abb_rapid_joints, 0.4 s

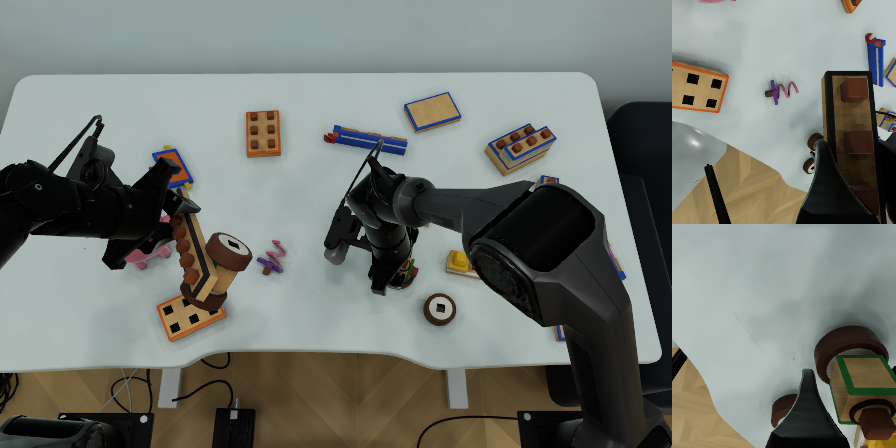R joints 40 130 -75 -7 53 -26, 274 -103 43, -11 -25 -96, 94 -34 -2, 52. L joints -4 75 -42 -33 43 -34, 273 199 246, 33 -40 -85, 67 -54 51, 31. Camera -3 6 854, 40 -1 -92, 0 -100 1
T_ROB_R: MoveAbsJ [39.6,130.0,-75.0,-7.3,52.6,-25.8], vmax, fine, tool0;
T_ROB_R: g_MoveTo 52.3;
T_ROB_L: MoveAbsJ [-4.4,75.3,-42.3,-33.2,43.5,-33.7], vmax, fine, tool0;
T_ROB_L: g_MoveTo 31.1;

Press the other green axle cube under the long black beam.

T_ROB_R: MoveAbsJ [39.2,131.0,-75.2,-8.1,51.2,-24.9], vmax, fine, tool0;
T_ROB_R: g_MoveTo 52.9;
T_ROB_L: g_MoveTo 0.0;
